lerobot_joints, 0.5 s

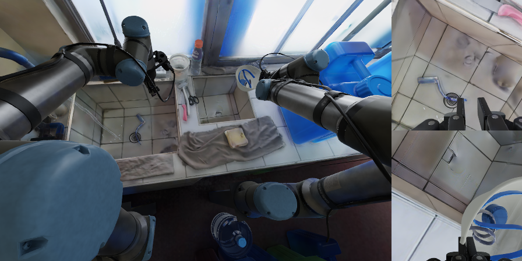R joints -100 -101 -122 -25 100 230, 535 -482 417, 39 14 -91, 77 50 40, 4. L joints -100 -106 -100 -64 92 52, 537 78 442, 0 0 -100, -89 -46 0, 18. Camera 73 -1 1060, 36 -14 -92, -17 -98 8
{"right_j1.pos": -99.8, "right_j2.pos": -100.8, "right_j3.pos": -122.0, "right_j4.pos": -25.3, "right_j5.pos": 100.0, "right_j6.pos": 230.4, "right_grip.pos": 5, "left_j1.pos": -100.2, "left_j2.pos": -106.1, "left_j3.pos": -100.1, "left_j4.pos": -64.1, "left_j5.pos": 91.8, "left_j6.pos": 52.3, "left_grip.pos": 20}

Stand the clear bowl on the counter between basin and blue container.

{"right_j1.pos": -100.8, "right_j2.pos": -98.0, "right_j3.pos": -122.4, "right_j4.pos": -26.4, "right_j5.pos": 99.0, "right_j6.pos": 235.4, "right_grip.pos": 0, "left_j1.pos": -100.2, "left_j2.pos": -106.1, "left_j3.pos": -100.1, "left_j4.pos": -64.1, "left_j5.pos": 91.8, "left_j6.pos": 52.3, "left_grip.pos": 20}
